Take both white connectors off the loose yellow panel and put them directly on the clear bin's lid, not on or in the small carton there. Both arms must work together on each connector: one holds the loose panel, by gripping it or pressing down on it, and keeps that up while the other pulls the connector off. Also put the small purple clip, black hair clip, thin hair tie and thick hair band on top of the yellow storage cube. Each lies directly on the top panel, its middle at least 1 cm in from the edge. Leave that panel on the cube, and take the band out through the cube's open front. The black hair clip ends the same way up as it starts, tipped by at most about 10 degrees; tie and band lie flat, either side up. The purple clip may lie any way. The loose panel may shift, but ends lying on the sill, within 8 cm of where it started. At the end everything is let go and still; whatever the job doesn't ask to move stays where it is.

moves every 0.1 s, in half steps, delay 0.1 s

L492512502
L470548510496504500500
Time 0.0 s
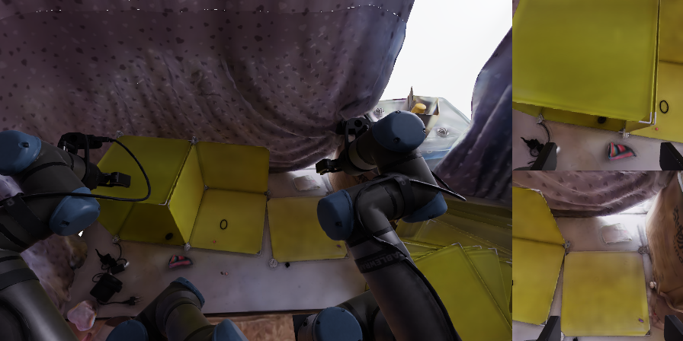C549 R553643367496588547600501506087 L390644357497588547600501504088

L441602517494508502500
L419656518490512503500
L410698507488512503500
L415726488488514501500
L430740468488516501500
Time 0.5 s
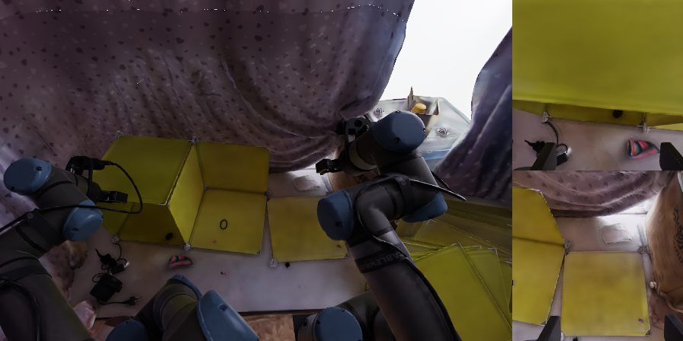C549 R553643367496588547600501506087 L373679359499591541600503496088

L457740448490518499500
L485724437490518499500
L508698431492518498500
L525660437492514498500
L529618446494512498500
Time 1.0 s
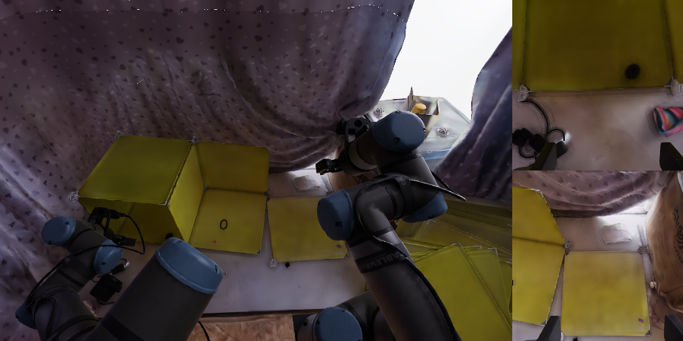C549 R553643367496588547600501506087 L370727346505594534598501482088

L524572465496506498500
L511530483
L504508496
hold
hold
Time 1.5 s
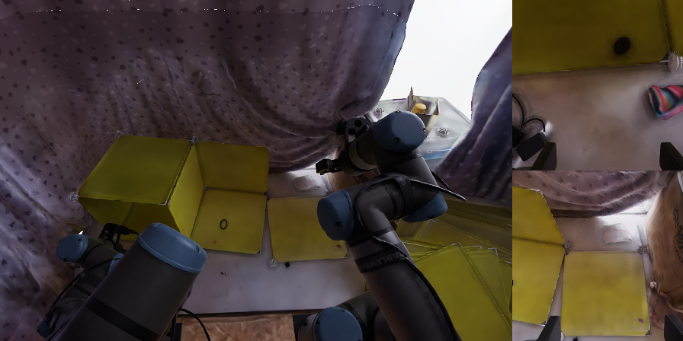C549 R553643367496588547600501506087 L373736341507594532598500479088

hold
L498502506
L497508522504504500500
L496518544506506500500
L500530568510510497500
L506544586510512497500
L517556597514514497500
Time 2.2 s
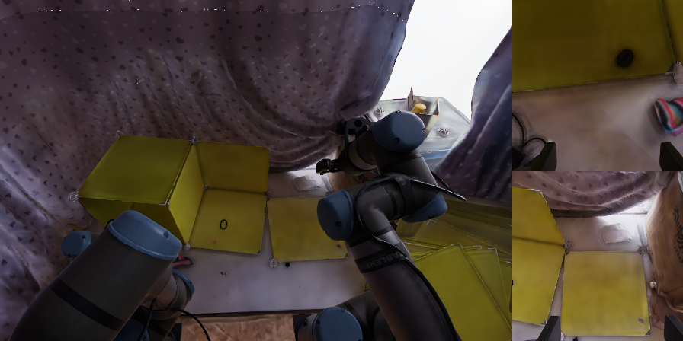C549 R553643367496588547600501506087 L372741352509593536597500474088

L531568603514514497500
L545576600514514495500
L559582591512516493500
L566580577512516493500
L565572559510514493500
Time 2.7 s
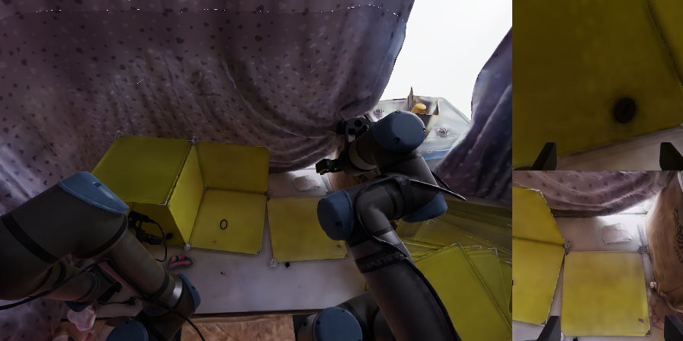C549 R553643367496588547600501506087 L383758373517588544593500463088

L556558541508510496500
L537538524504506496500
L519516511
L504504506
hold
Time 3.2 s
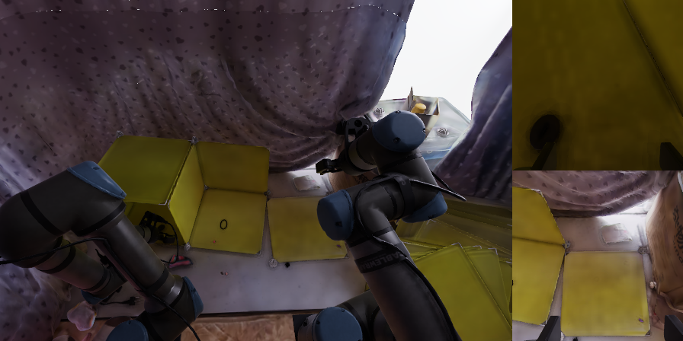C549 R553643367496588547600501506087 L390766378522586546591499459088

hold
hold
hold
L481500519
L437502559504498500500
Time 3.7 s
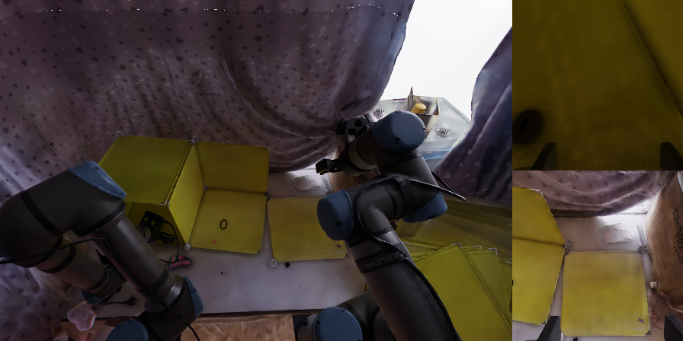C549 R553643367496588547600501506087 L390766379522586546591499459088

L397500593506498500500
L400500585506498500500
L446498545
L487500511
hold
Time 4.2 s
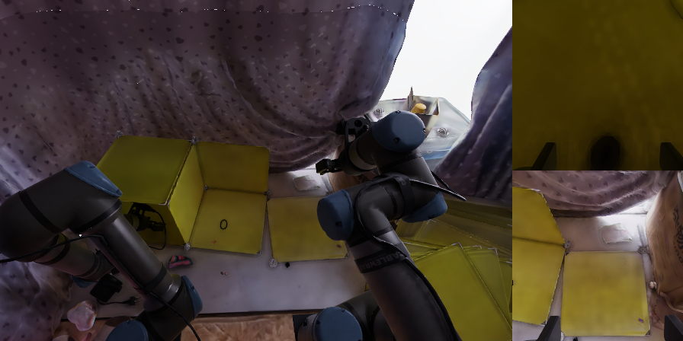C549 R553643367496588547600501506087 L374766393521585549591500460088

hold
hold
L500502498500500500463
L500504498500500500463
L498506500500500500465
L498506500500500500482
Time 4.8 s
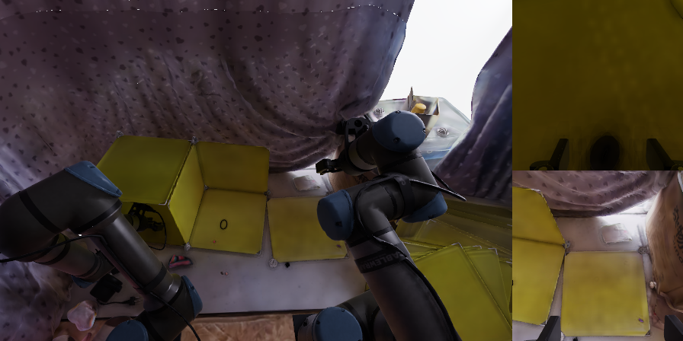C549 R553643367496588547600501506087 L374766393521585549591500460053

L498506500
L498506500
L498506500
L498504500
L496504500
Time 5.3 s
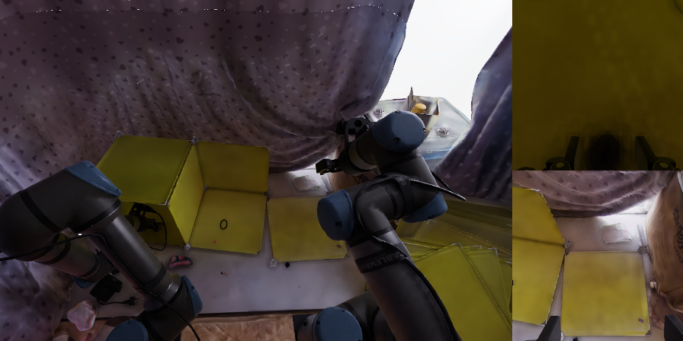C549 R553643367496588547600501506087 L375768393521585549591500460051

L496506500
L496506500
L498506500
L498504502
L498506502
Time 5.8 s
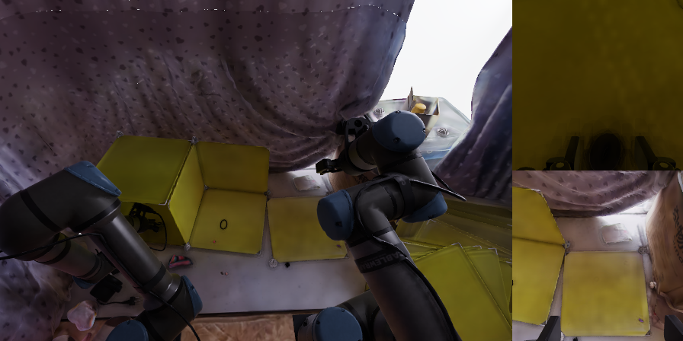C549 R553643367496588547600501506087 L374769393521585549591500460051

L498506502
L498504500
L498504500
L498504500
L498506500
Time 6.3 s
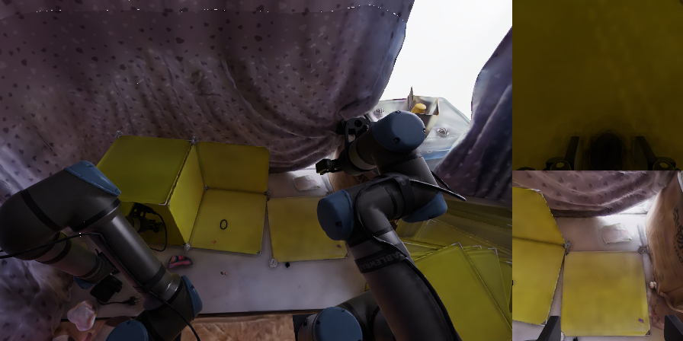C549 R553643367496588547600501506087 L374770393521585549591500460051

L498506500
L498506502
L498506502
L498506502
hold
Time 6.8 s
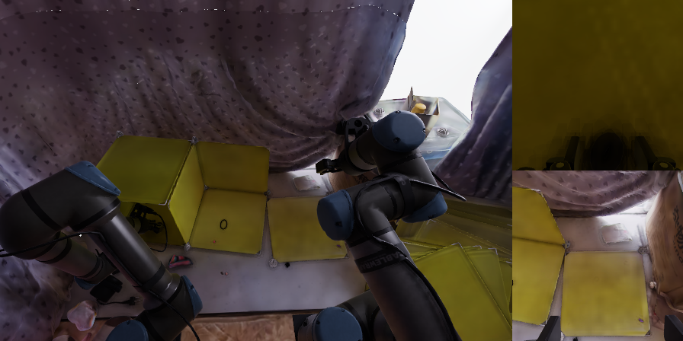C549 R553643367496588547600501506087 L374771393521585549591500460051

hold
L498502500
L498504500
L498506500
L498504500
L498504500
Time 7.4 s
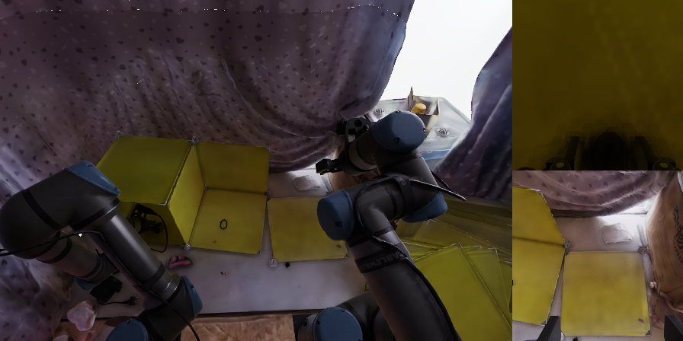C549 R553643367496588547600501506087 L374772393521584549591500460051

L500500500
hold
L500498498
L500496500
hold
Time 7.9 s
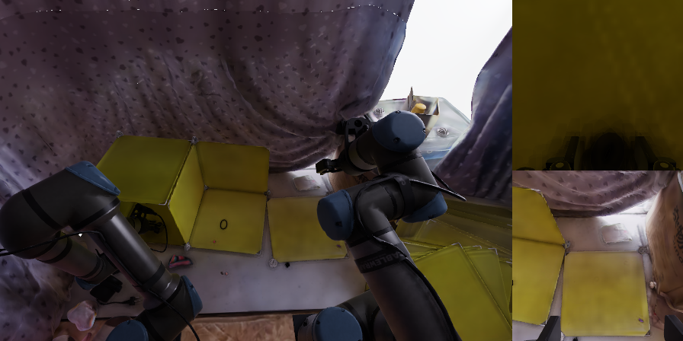C549 R553643367496588547600501506087 L374772393521584549591500460051

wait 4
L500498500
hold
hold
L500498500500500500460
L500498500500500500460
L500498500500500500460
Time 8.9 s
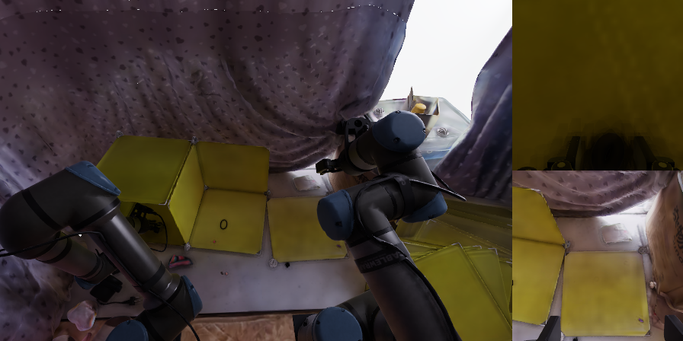C549 R553643367496588547600501506087 L374771393521585549591500460032

L500500500500500500476
L500500500500500500485
L500500500500500500485
L499480490500500500485
L499460480
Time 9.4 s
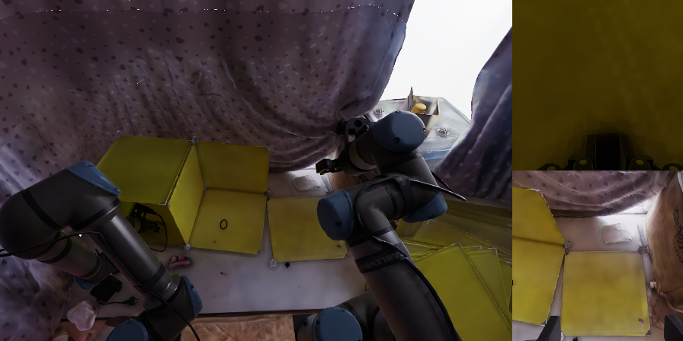C549 R553643367496588547600501506087 L374770393521585549591500460023

L494430454
L489418435
L486410415
L485412409
L485414405502498500490
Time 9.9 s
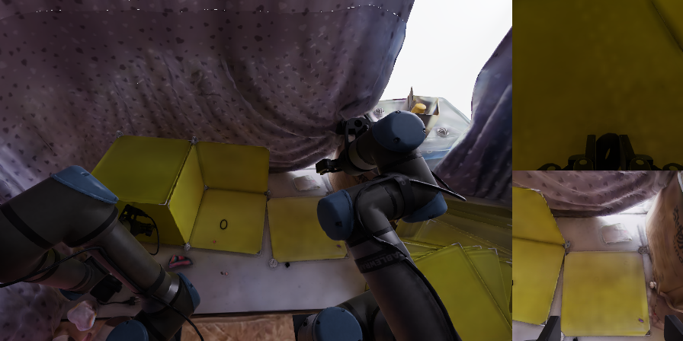C549 R553643367496588547600501506087 L372753378521585549591500460023

L485414405
L483412409
L481406413
L478396431500498500490
L477386445
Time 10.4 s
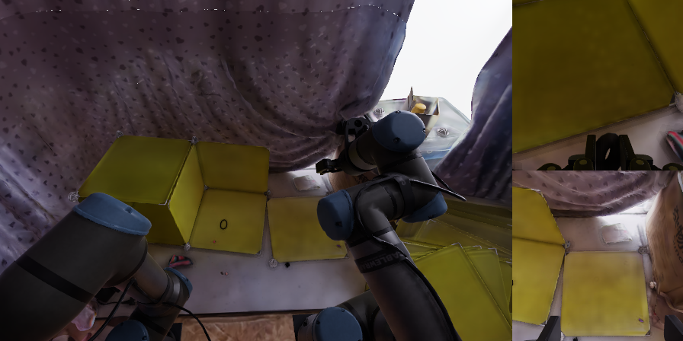C549 R553643367496588547600501506087 L369732357521584549592500461023

L471378473
L469376490500498502490
L467376512
L467376522
L467374528
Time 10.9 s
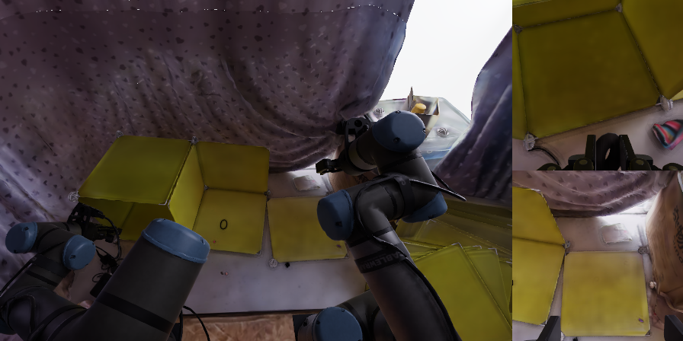C549 R553643367496588547600501506087 L362704356520585549592500462023

L469376530500498500490
L472378538
L474384547
L486400569
L492414585
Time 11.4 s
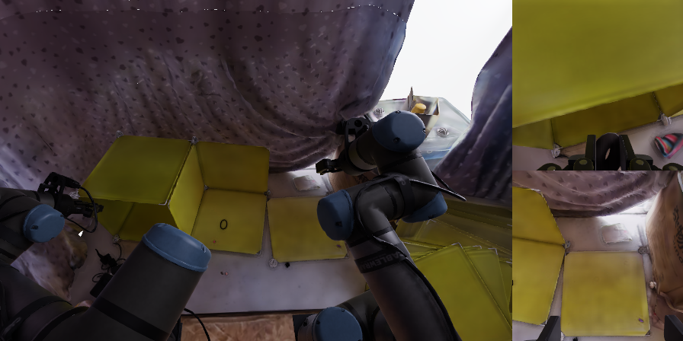C549 R553643367496588547600501506087 L356677365520585550593500463023

L500440580
L499456564500498500490
L500480532
L499490514
hold
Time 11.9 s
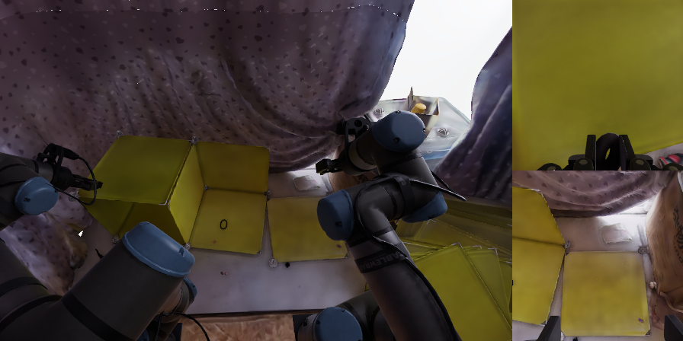C549 R553643367496588547600501506087 L357669377520585550593500463023

hold
L495516516
L495556552
L500592586
L508592580
L506550542
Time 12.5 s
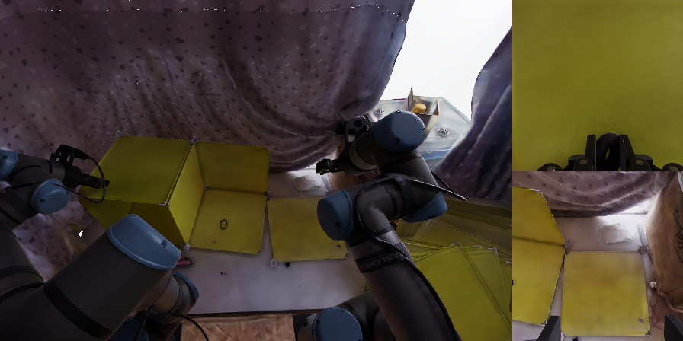C549 R553643367496588547600501506087 L356681389519585550593500463023

L503516510
hold
hold
hold
L500500500500500500524
L500500500500500500524
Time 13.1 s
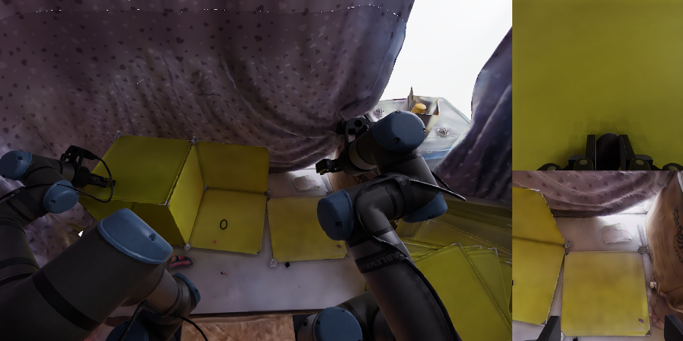C549 R553643367496588547600501506087 L357683391519585550593500463023

L500500500500500500524
L500498500500500500514
L502474500
L504450500
L536426500498494502500
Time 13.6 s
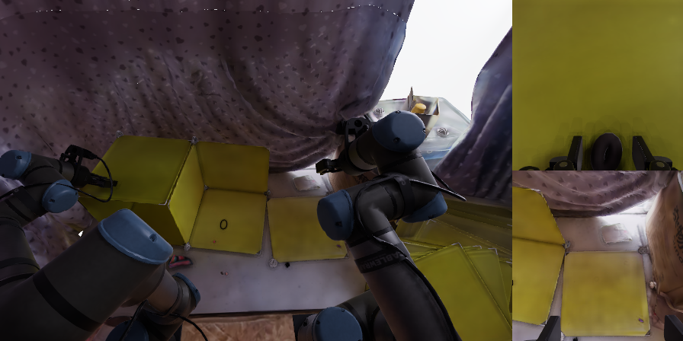C549 R553643367496588547600501506087 L357679390520585550593500463047

L570424498496490502500
L604422497492486502494
L610426496492486502494
L614428496492486502495
L614428496492486502500
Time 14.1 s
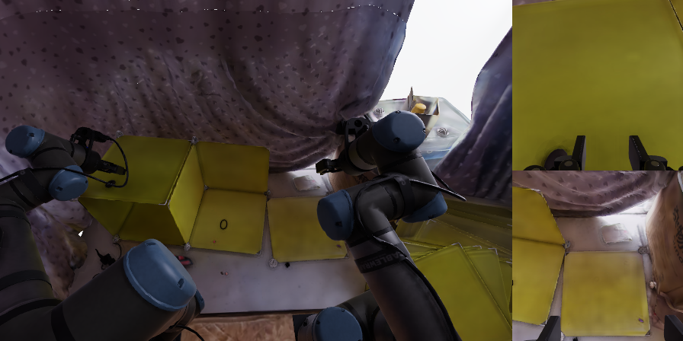C549 R553643367496588547600501506087 L377663389513587547596500473041

L612428496492486502500
L610430496492486502500
L588444497494488502500
L570454498496490502500
L536476500
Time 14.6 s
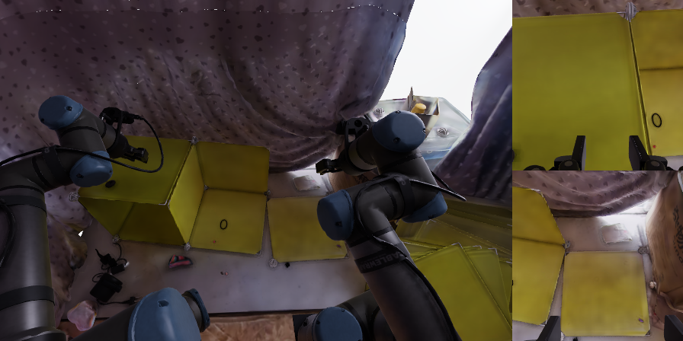C549 R553643367496588547600501506087 L399649389507590543598500483041

L516488499
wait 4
L506504506
L519520515498500498500
L542542532494498496500
L566570545492498494500
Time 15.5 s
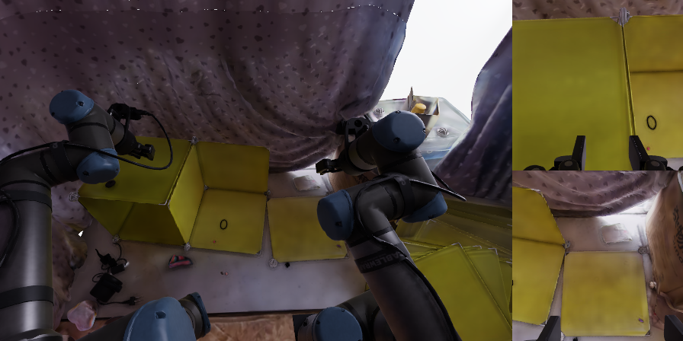C549 R553643367496588547600501506087 L404650391507591542599499484041

L593592553490496493500
L619614554488494493500
L647632550486492495500
L674650541484492497500
L697664522484492499500
